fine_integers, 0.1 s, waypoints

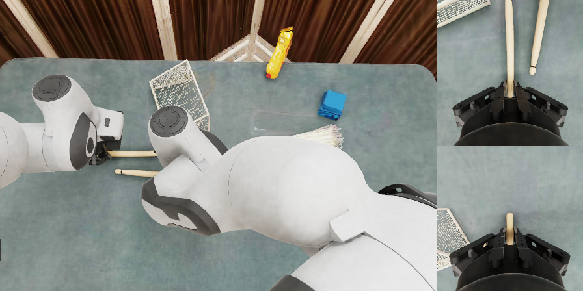R 468 75 24, 0 -1 -100, -100 1 0, 15. L 522 299 23, 0 0 -100, -100 -6 0, 15. Camera 221 -18 852, 38 1 -92, 6 -100 2
46759,7507,2371,22008,-22335,27,1505,52155,29892,2298,-22831,21559,13,1519

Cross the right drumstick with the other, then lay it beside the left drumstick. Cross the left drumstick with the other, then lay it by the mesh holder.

46660,7551,2311,21994,-22381,-36,41,52120,29830,2325,-22780,21584,-26,5
